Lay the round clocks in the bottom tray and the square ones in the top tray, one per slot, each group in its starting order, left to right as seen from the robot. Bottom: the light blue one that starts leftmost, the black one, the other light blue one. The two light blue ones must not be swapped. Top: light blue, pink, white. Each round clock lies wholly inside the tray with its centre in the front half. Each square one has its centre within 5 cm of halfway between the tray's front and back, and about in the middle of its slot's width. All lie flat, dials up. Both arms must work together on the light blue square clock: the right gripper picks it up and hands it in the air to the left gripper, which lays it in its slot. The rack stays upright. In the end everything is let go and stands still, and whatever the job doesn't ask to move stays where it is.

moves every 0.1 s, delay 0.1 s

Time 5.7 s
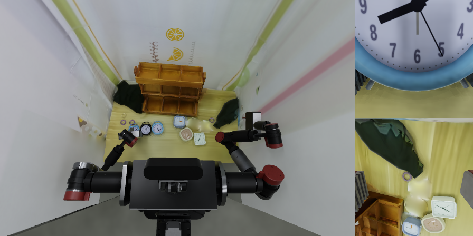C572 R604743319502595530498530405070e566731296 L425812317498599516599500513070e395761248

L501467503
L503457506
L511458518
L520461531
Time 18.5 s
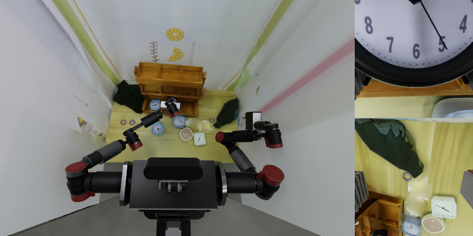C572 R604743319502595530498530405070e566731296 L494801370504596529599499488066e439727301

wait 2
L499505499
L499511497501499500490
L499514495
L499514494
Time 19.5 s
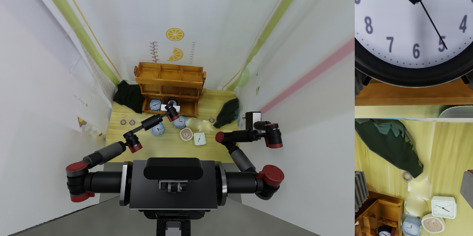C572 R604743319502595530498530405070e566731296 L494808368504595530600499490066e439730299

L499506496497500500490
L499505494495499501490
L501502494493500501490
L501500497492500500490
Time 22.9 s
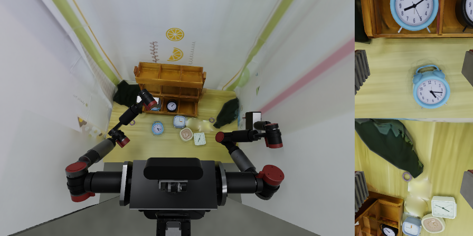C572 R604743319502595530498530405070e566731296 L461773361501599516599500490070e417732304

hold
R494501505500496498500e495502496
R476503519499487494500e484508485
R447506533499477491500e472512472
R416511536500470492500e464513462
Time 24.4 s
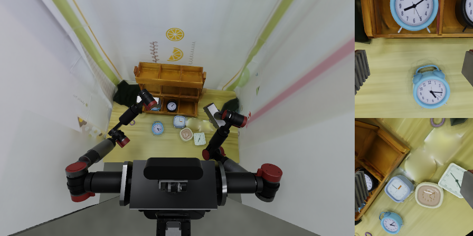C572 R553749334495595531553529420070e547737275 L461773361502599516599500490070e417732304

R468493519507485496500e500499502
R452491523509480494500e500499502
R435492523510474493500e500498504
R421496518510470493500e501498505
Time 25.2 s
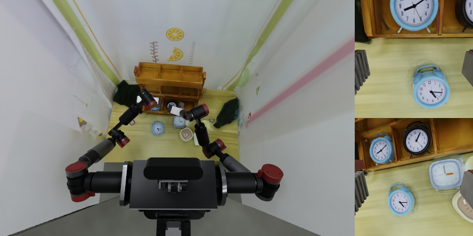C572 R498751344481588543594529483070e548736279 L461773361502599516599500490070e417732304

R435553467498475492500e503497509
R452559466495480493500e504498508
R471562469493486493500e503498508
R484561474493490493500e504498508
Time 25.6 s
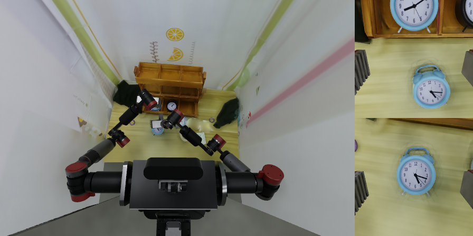C572 R473775330478592531597519515070e549735282 L461773361502599516599500490070e417732304

R495553482494494495500e504498507
R502544488495497495500e503499506
R505532493496499496500e502498504
R504518498e501499503
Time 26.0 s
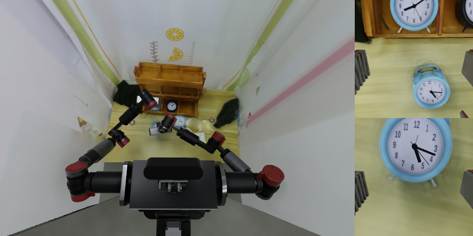C572 R472796323483596521597512521070e550734285 L461773361502599516599500490070e417732304

R501507500e501500501
hold
hold
hold
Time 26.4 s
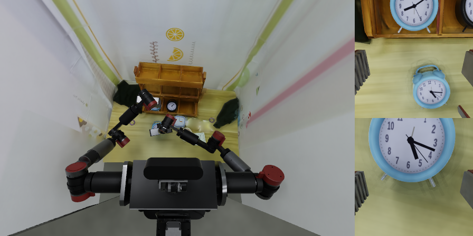C572 R472799322484597520597512521070e551734285 L461773361502599516599500490070e417732304

hold
R499505497500499500500
R498510493500497500500
R498512492500497499500
R497511493500497499500e496506488
R497511492500497500500e496507486
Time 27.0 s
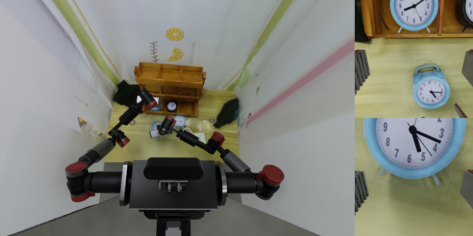C572 R471803320484597520596511524070e551736283 L461773361502599516599500490070e417732304

R497511492499498500500
R499512495500498500500
R500513498500498500500
R500514498500498500500
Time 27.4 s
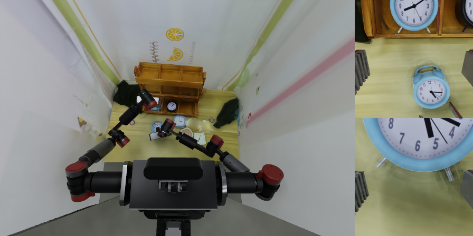C572 R470808318483597519595511528070e549738280 L461773361502599516599500490070e417732304

R500514499500498500500
R501508499
R498503500e495501492
R494502500e491498491
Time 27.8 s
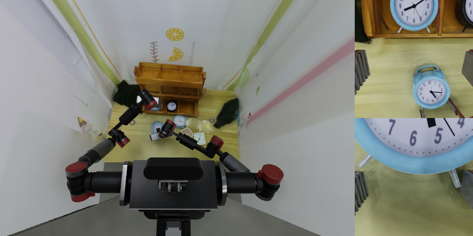C572 R471812318483597519595511530070e549738279 L461773361502599516599500490070e417732304

R494502505500504500500
R496501510500508500500
R499499513500512500500
R501499512500515500500
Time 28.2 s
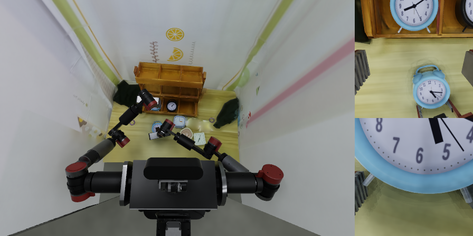C572 R469813320485597520597511521070e545736277 L461773361502599516599500490070e417732304

R500499507501509500500
R499499502
R500500500500500500485
R500500500500500500485
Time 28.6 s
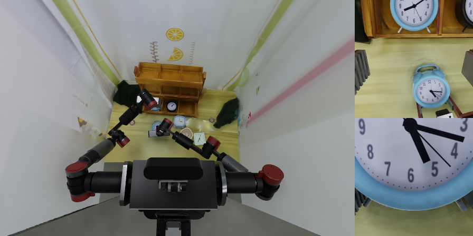C572 R469813323487597522599511510070e543734277 L461773361502599516599500490070e417732304

R500500500500500500487
R500500500500500500487
R500500500500500500487
R500490500
R500480500
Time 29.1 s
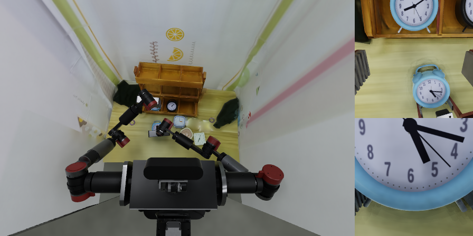C572 R469812323487597522599511510070e543734278 L461773361502599516599500490070e417732304

R502467502
R505458504
R516459514
R528461523
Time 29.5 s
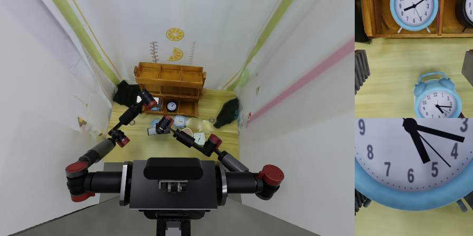C572 R471798324487597522599511511070e545733281 L461773361502599516599500490070e417732304

R520479516
R505496504
hold
hold
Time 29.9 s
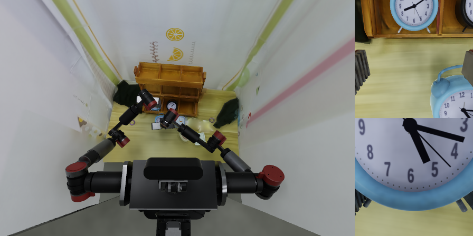C572 R477790329487597522599511510070e551734286 L461773361502599516599500490070e417732304

hold
R508503512501501501490e506504500
R532510543504505504490e523516501
R569519576508511505490e542528499
R605525590512515501490e553532494
R617524578512515496490e551528491
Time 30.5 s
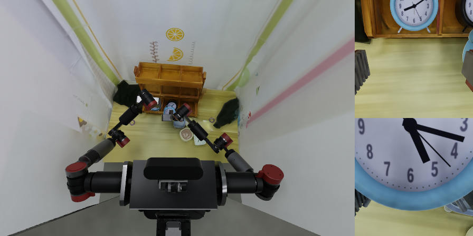C572 R497795351485594532599515502070e561740285 L461773361502599516599500490070e417732304

R586516547508510495490e534517492
R538506518504504498490e515507496
R506501502
hold
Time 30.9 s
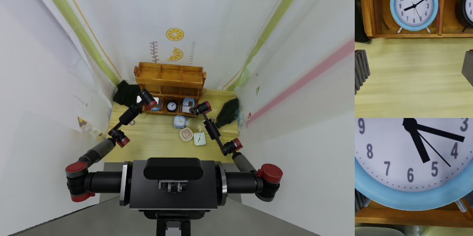C572 R526801368493590542599511491070e574747282 L461773361502599516599500490070e417732304

hold
hold
R500506499
R500511497500499500490
R500513496500498499490
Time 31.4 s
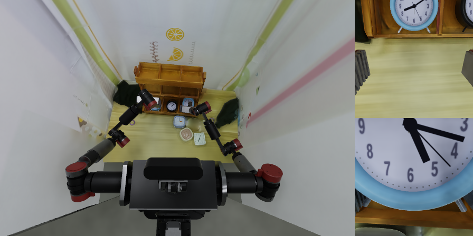C572 R525802368493590543599512492070e574748282 L461773361502599516599500490070e417732304

R501514496
R500514496500499500490
R500513496499498500490
R500509495498499500490
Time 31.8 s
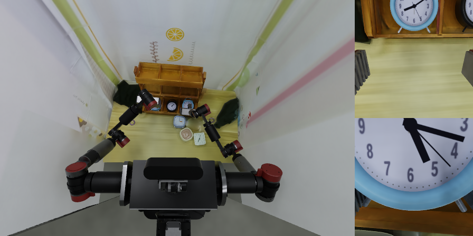C572 R525808366492590542599511494070e575749280 L461773361502599516599500490070e417732304

R500508495497500500490
R499505494494500500490
R499502493492500501490
R499500496492500501490
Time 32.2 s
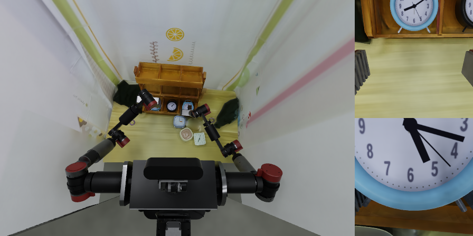C572 R525811363492593536599511494070e574748281 L461773361502599516599500490070e417732304

R500501499491500500490
R500500500495500500490
hold
R500500499500500500514
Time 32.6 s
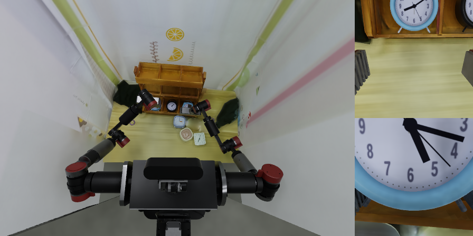C572 R525811363492596528599511493070e573745285 L461773361502599516599500490070e417732304

hold
hold
hold
hold
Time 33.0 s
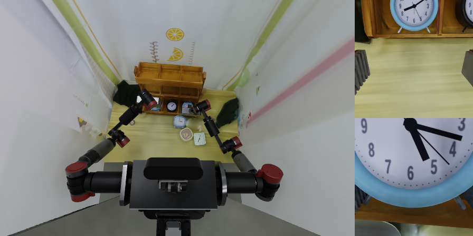C572 R525811363491596528599511493071e573745285 L461773361502599516599500490070e417732304

R501489497
R502477494
R503462489
R505451485
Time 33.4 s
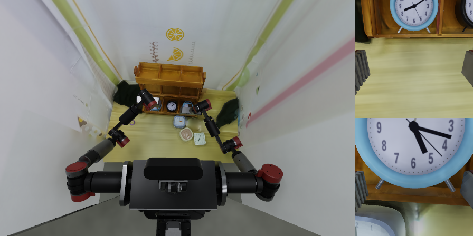C572 R525803361491596528599511494071e573746285 L461773361502599516599500490070e417732304

R503449480502506505500
R501452476504512510500
R500453473504514511500
R499451475505513511500
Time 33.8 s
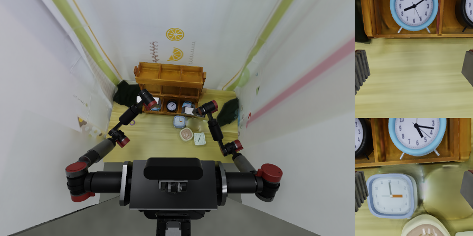C572 R526782352486593533596521483071e574748281 L461773361502599516599500490070e417732304

R500472485503507507500
R500495497
hold
hold
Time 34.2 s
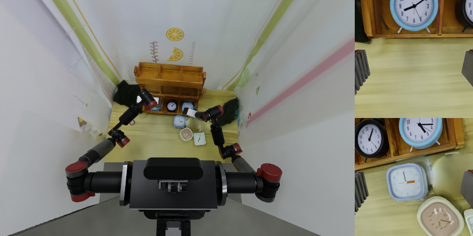C572 R526772347482591537592529475071e573750277 L461773361502599516599500490070e417732304

hold
R498502499e499501498
R491505495500498503500e498504491
R481509490500497508500e497508481
R473512485500496512500e495511472
R468513481500496515500e493512464
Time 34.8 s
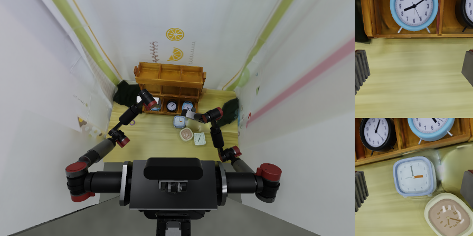C572 R520775344474589537591536478071e572752272 L461773361502599516599500490070e417732304

R464512478500497518500e492512455
R465509476500499519500e491510450
R469507475500503521500e490507443
R475504478501506522500e490502438
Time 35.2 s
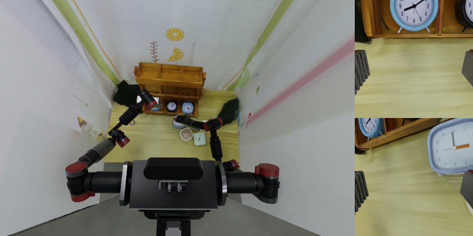C572 R505779335449578537578560481071e568756252 L461773361502599516599500490070e417732304

R485501482501510521500e489496437
R497500485501514520500e488490435
R510503487500517516500e489484436
R523505490499521514500e489478439
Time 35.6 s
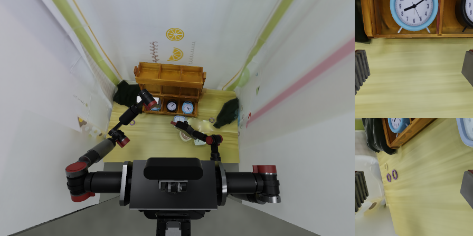C572 R501779329435558549552581472071e563754225 L461773361502599516599500490070e417732304

R536509490499523511500e490473441
R546514488498525507500e490469446
R553517484497525503500e491467452
R556519481496523500500e492467460
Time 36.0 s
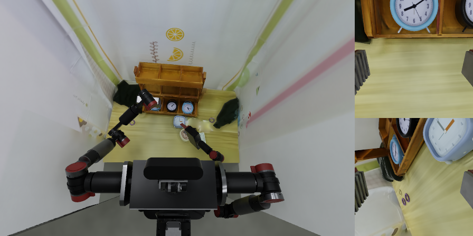C572 R517783324449551569528586457071e559743202 L461773361502599516599500490070e417732304

R555520477495520498500e492469467
R552517477496518497500e493471473
R544514479497515497500e495475479
R531510483497510497500e496482486
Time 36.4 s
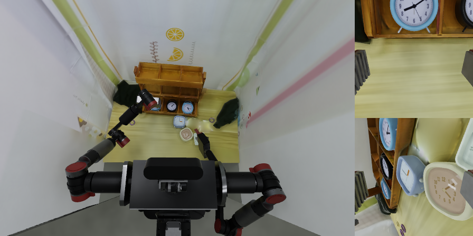C572 R540790316473556578516583446071e556731189 L461773361502599516599500490070e417732304

R519506489498506498500e498489492
R507502496e499496497
hold
hold
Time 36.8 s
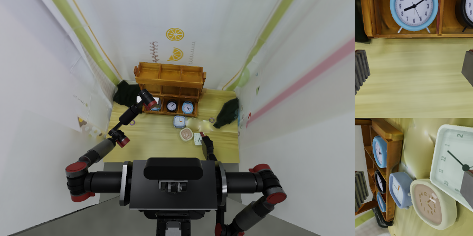C572 R546792312480558579514581443071e555726186 L461773361502599516599500490070e417732304

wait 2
R499502505
R497505510
R497505513
R498506513
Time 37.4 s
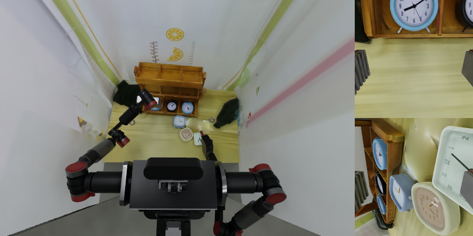C572 R546793315480558579513581443071e553728188 L461773361502599516599500490070e417732304

R498504508
R498503508
R498505511
R497506512
